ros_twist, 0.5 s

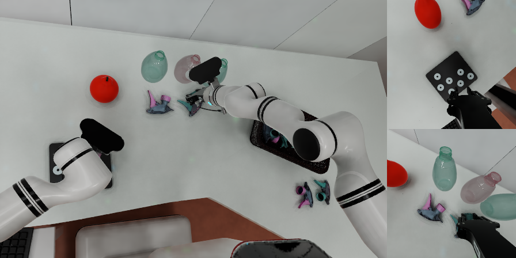R 498 -127 30, 39 3 -92, 46 -87 17, 31. L 230 218 53, 0 0 -100, -58 -82 0, 33. Camera 158 207 861, 24 -35 -91, -10 -94 34

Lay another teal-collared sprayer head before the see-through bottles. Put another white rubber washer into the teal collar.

right_twist: {linear: {x: -0.012, y: -0.003, z: 0.029}, angular: {x: 0.00, y: 0.01, z: 0.00}}
right_gripper: {position: 0.041}
left_twist: {linear: {x: 0.000, y: 0.000, z: 0.000}, angular: {x: 0.00, y: 0.00, z: 0.00}}
left_gripper: {position: 0.032}
